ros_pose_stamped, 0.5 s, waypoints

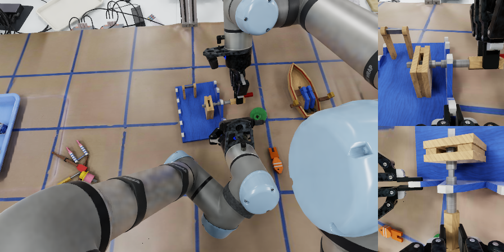R 602 -152 68, -50 -8 -86, 86 10 -51, 18. L 521 -105 46, 78 9 -61, 12 -99 0, 10. Camera 226 -16 698, 41 4 -91, -2 -100 -5
right_pose: {position: {x: 0.6016, y: -0.1520, z: 0.0683}, orientation: {x: -0.640, y: -0.722, z: 0.204, w: 0.166}}
right_gripper: {position: 0.0181}
left_pose: {position: {x: 0.5206, y: -0.1046, z: 0.0456}, orientation: {x: -0.897, y: -0.052, z: -0.438, w: 0.027}}
left_gripper: {position: 0.0095}

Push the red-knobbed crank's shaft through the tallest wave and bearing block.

right_pose: {position: {x: 0.5986, y: -0.1303, z: 0.0679}, orientation: {x: -0.640, y: -0.722, z: 0.203, w: 0.167}}
right_gripper: {position: 0.0003}
left_pose: {position: {x: 0.5205, y: -0.1048, z: 0.0456}, orientation: {x: -0.897, y: -0.052, z: -0.437, w: 0.027}}
left_gripper: {position: 0.0001}
